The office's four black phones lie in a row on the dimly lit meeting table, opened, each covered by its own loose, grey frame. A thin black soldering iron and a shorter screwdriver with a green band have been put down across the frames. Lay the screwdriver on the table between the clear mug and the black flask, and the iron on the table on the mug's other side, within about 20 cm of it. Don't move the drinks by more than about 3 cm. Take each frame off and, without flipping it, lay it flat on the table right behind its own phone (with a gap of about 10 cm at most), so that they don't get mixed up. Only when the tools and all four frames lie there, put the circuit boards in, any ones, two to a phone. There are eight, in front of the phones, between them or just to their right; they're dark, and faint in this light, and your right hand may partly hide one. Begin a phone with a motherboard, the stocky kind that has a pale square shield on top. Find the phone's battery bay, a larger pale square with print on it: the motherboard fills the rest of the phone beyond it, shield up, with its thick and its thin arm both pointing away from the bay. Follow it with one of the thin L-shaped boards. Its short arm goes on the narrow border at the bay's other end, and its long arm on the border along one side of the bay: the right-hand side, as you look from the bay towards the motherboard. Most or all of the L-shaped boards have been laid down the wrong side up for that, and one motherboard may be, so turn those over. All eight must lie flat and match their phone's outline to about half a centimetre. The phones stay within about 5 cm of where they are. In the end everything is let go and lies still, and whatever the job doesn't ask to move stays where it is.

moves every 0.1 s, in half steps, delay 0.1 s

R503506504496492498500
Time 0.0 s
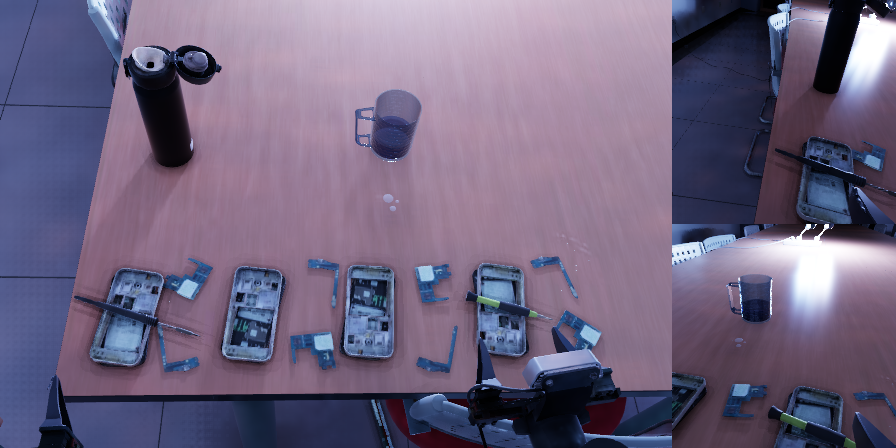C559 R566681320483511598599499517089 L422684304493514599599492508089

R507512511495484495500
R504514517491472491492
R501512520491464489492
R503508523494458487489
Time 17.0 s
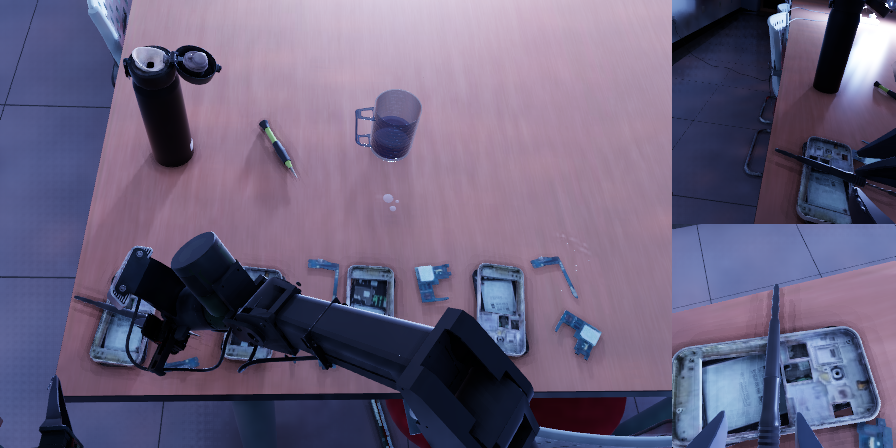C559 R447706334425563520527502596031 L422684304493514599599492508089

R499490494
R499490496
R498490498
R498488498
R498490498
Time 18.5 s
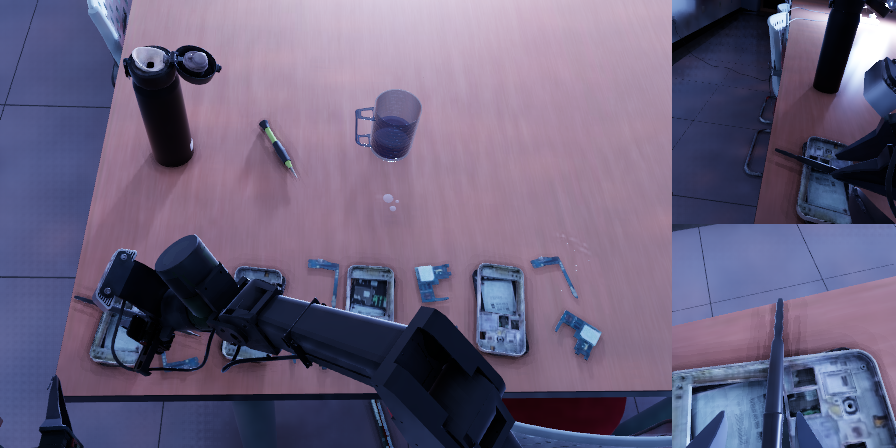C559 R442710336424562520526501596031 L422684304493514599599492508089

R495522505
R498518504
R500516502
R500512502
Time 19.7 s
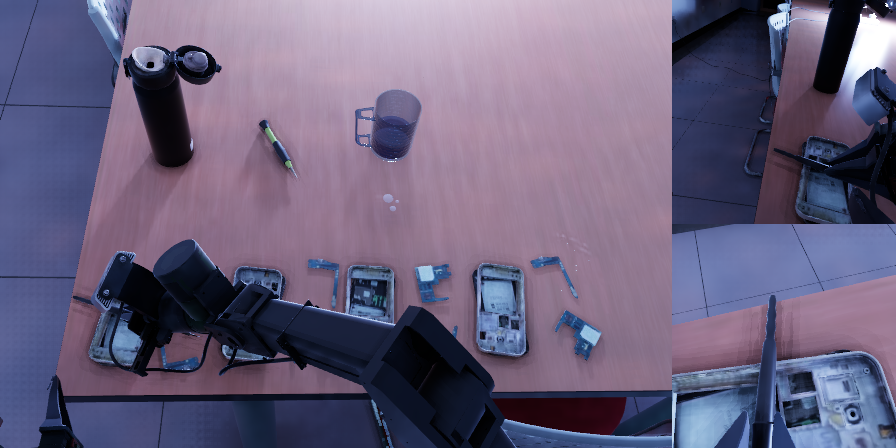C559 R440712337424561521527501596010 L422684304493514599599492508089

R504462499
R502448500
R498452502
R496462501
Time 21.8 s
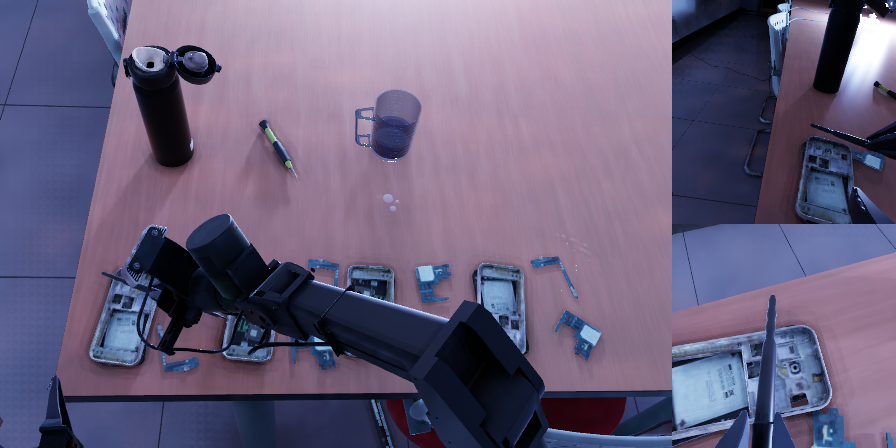C559 R453702342426562525533501594010 L422684304493514599599492508089

R569488525500506500491
R573488528500506498491
R546494518
R548496516500504498491
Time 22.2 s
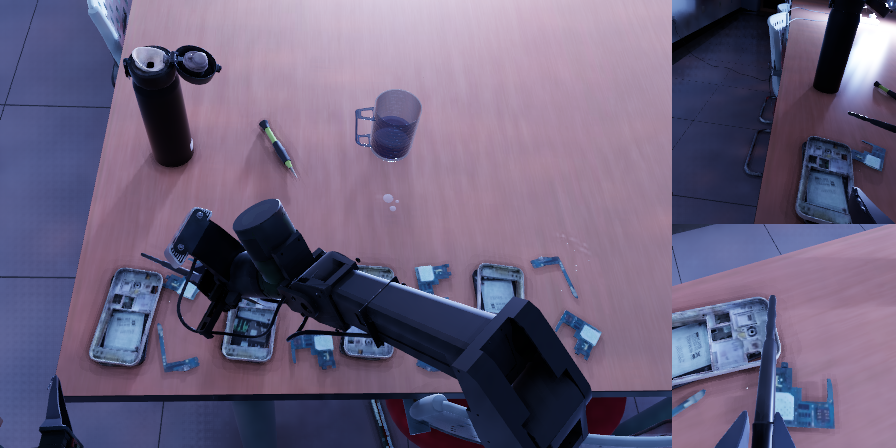C559 R465698347427561529538501593010 L422684304493514599599492508089

R561498514498504498491
R574492522498506498491
R552496521500506498491
R549500514498504498491
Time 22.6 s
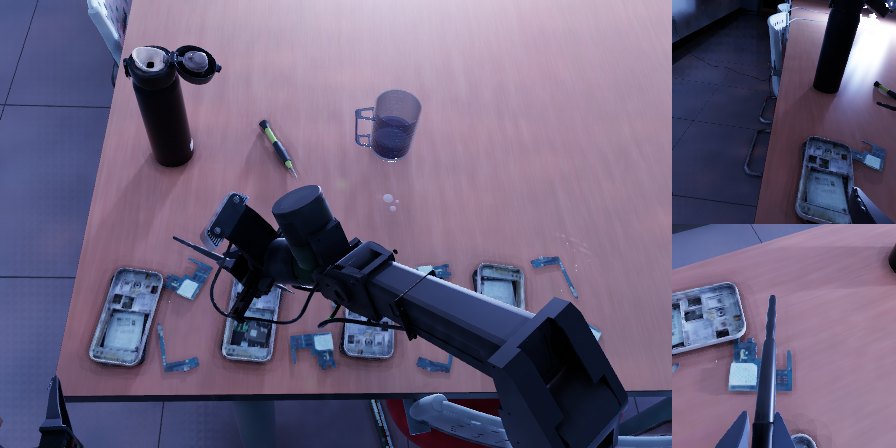C559 R475695351428561533542501591010 L422684304493514599599492508089

R557500513498504498491
R576494524498506498491
R554498519498506498491
R549502512496504498491
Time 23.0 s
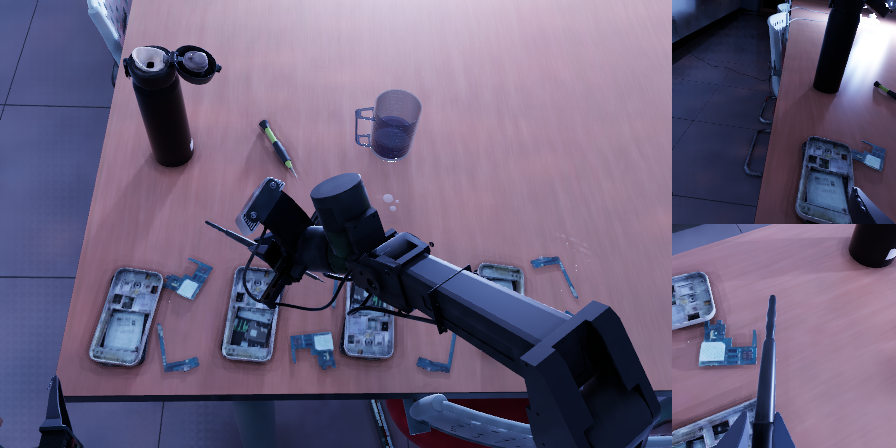C559 R486693355429560536546501589010 L422684304493514599599492508089

R555500513496504498491
R574496522496506498491
R553500515499504496491
R549502510496502498491
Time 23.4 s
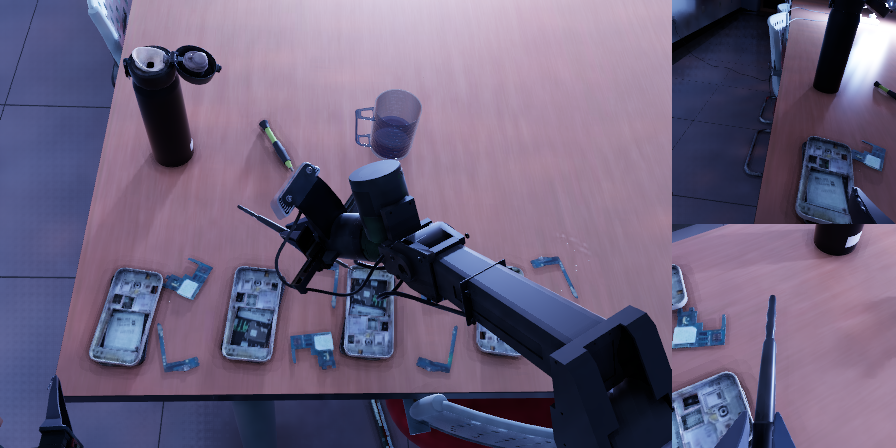C559 R496690360431560539550501587010 L422684304493514599599492508089

R557500511496504498491
R576496522496508498491
R551502515498504498491
R547504510496502498491
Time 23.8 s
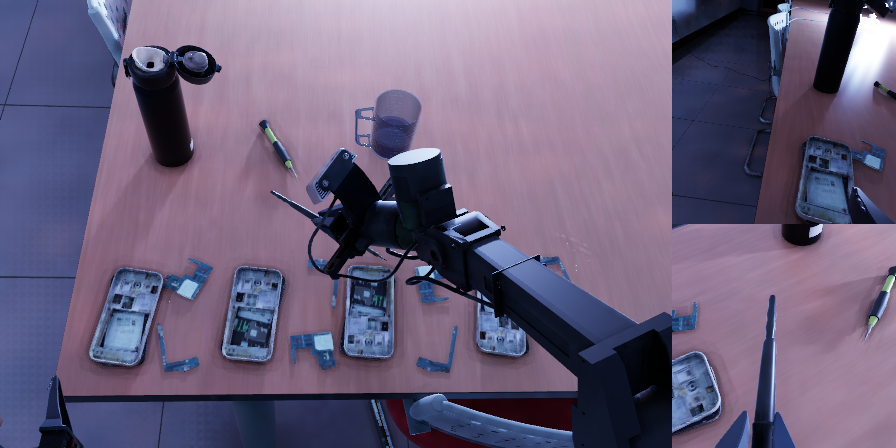C559 R507688364433561542554501584010 L422684304493514599599492508089

R555500513496502498491
R574494522496506498491
R551496515
R545496512498504500491
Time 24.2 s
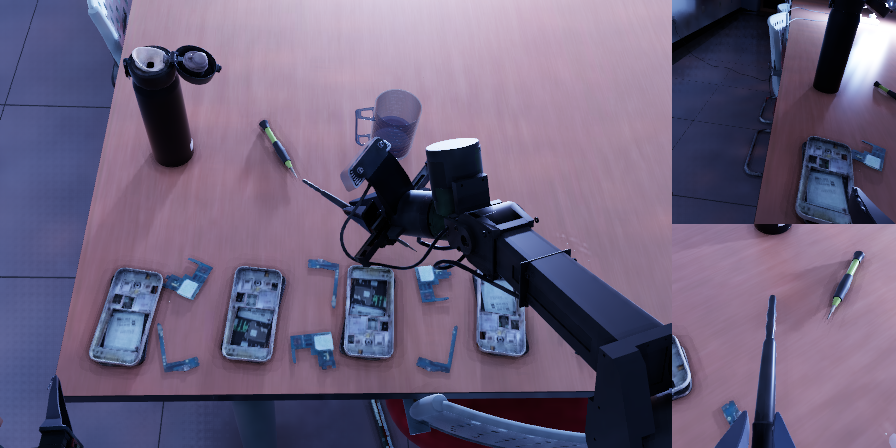C559 R517687368435561544557501582010 L422684304493514599599492508089

R553494515496504499491
R574490524498506500491
R551496515
R545498510496502499491
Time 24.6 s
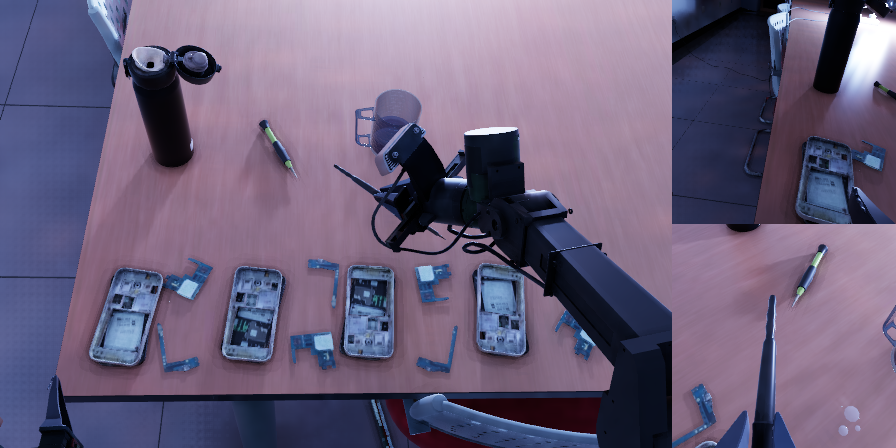C559 R528684372437561548560501580010 L422684304493514599599492508089

R553494513496504499491
R572492523496506499491
R549502514
R543504512496502499491
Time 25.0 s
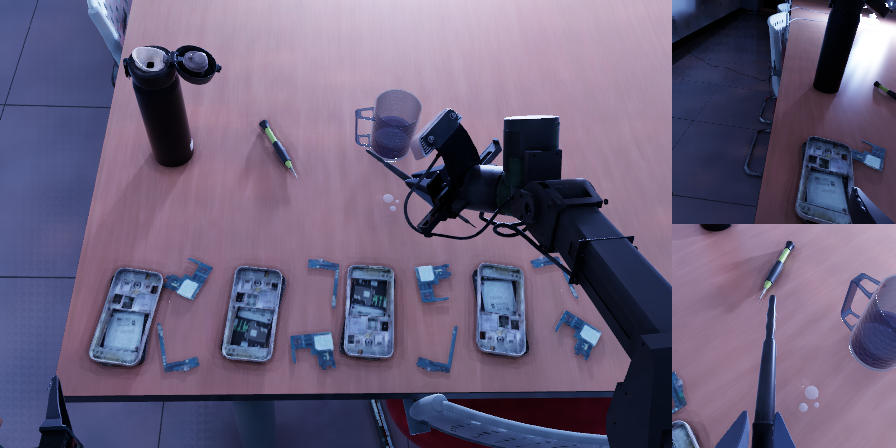C559 R538681376439561551564500577010 L422684304493514599599492508089

R553502513496502501491
R572496521496506501491
R549504512494504499491
R543508514494504499491
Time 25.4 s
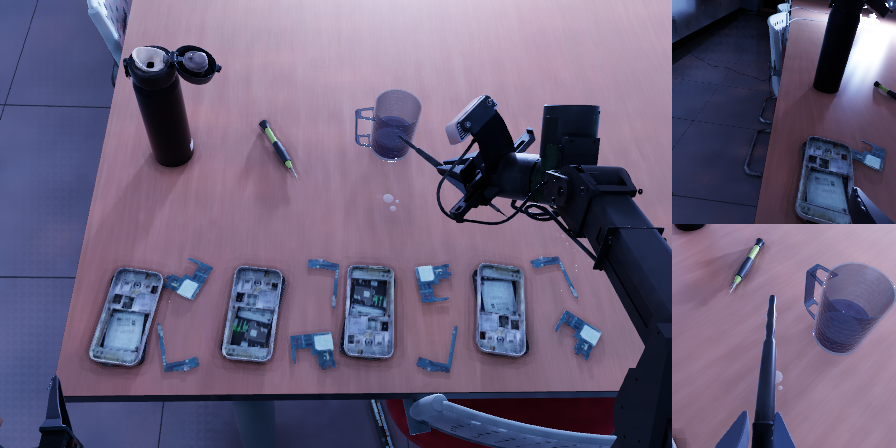C559 R549678380441560553567500574010 L422684304493514599599492508089

R550506519494504501491
R569502527496508501491
R546508516496506499491
R535520525494506501491
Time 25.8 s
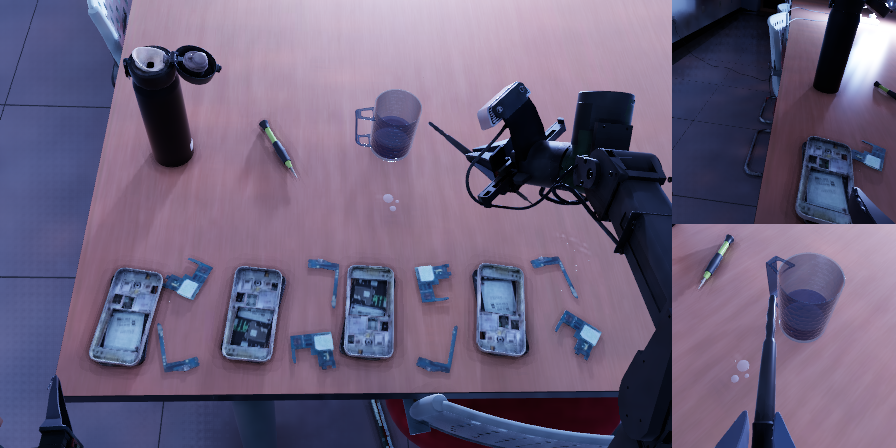C559 R559677385443560556571500571010 L422684304493514599599492508089

R535528539494510501491
R548534549494516501491
R539544555496522501491
R524552562498522500491
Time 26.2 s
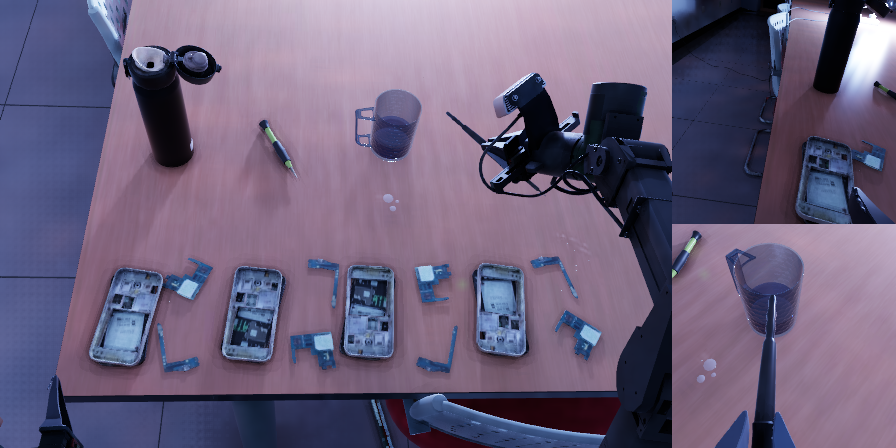C559 R566680392447561559575501566010 L422684304493514599599492508089

R514558564498524500491
R507538541498516500491
R503538541498516500491
R498546548498518500491
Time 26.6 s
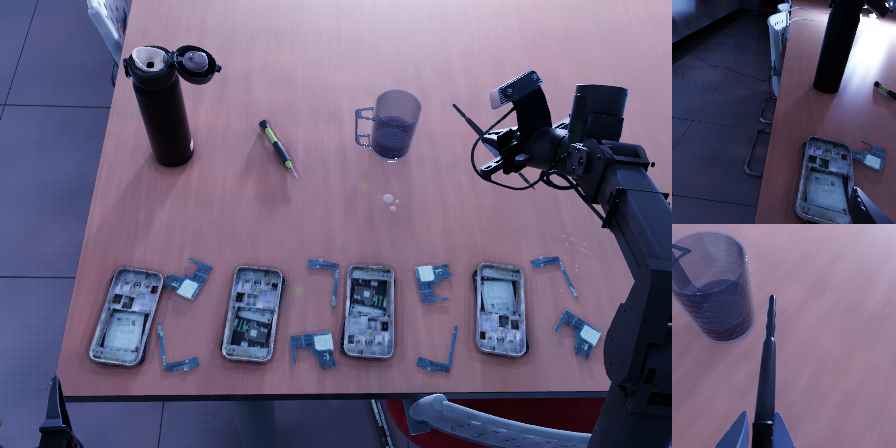C559 R568688402455561565582501557010 L422684304493514599599492508089

R495564558496522499491
R497550536496514501491
R501544538498516500491
R500546548500518500491
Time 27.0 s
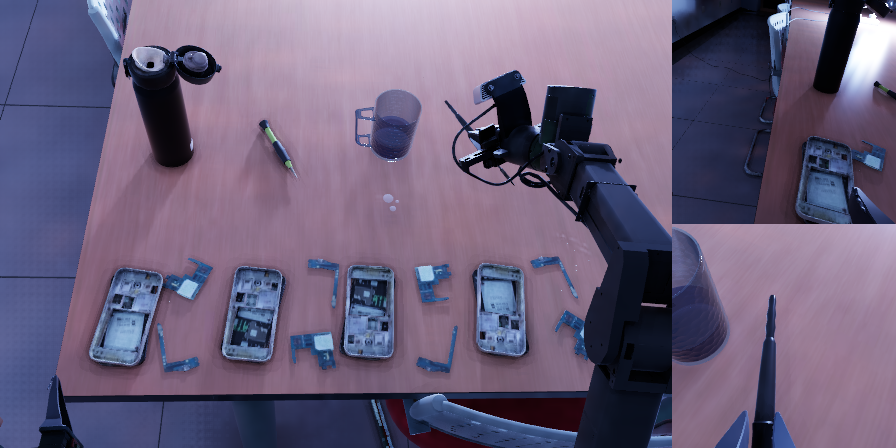C559 R566696410461562568587501549010 L422684304493514599599492508089

R502556551498520500491
R495558540496516499491
R499548536498516500491
R503532525500512500491
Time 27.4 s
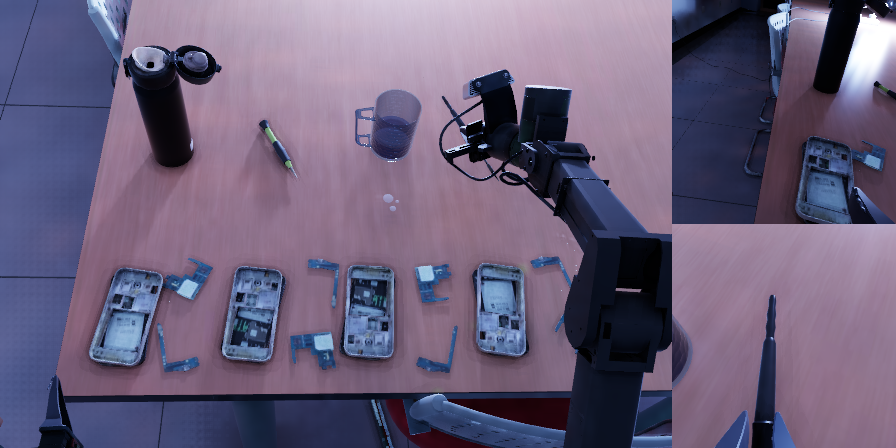C559 R565704418468562572592501540010 L422684304493514599599492508089

R504530517498508500491
R504530519498508500491
R504526513498506500491
R501530508498506500491
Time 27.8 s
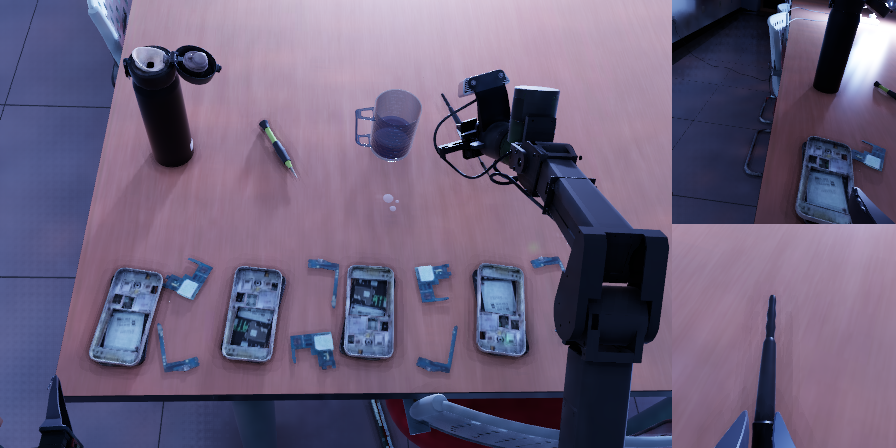C559 R565708422471561573593501536010 L422684304493514599599492508089

R503528508
R503530508
R503524504498504498491
R504522502
